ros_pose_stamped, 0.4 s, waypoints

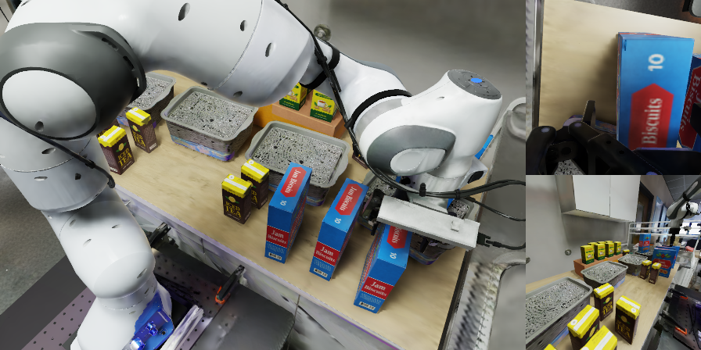R 314 -425 187, -3 -1 -100, -14 99 -1, 88. Camera -161 -398 790, 59 34 -73, 52 -85 2
pose: {position: {x: 0.3142, y: -0.4251, z: 0.1874}, orientation: {x: 0.068, y: -0.998, z: 0.004, w: 0.015}}
gripper: {position: 0.0883}

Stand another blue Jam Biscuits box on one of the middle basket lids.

pose: {position: {x: 0.3164, y: -0.4211, z: 0.1767}, orientation: {x: 0.071, y: -0.997, z: -0.002, w: -0.001}}
gripper: {position: 0.0486}
